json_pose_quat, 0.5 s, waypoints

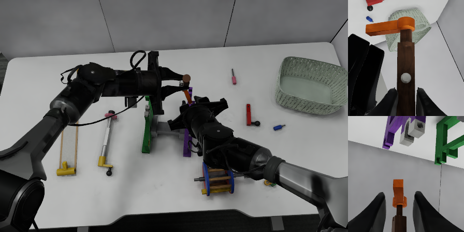R 360 -33 205, 76 17 -63, -31 94 -12, 24. L 383 -10 267, 23 -87 -45, 93 5 37, 16. Camera 14 11 861, 43 0 -90, -4 -100 -2
{"right": {"position": [0.360, -0.033, 0.205], "rotation": [0.429, -0.168, 0.887, 0.014], "gripper": 0.024}, "left": {"position": [0.383, -0.010, 0.267], "rotation": [0.475, 0.651, 0.547, -0.225], "gripper": 0.016}}

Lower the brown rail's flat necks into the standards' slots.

{"right": {"position": [0.384, -0.029, 0.188], "rotation": [0.430, -0.166, 0.887, 0.015]}, "left": {"position": [0.383, -0.010, 0.266], "gripper": 0.000}}
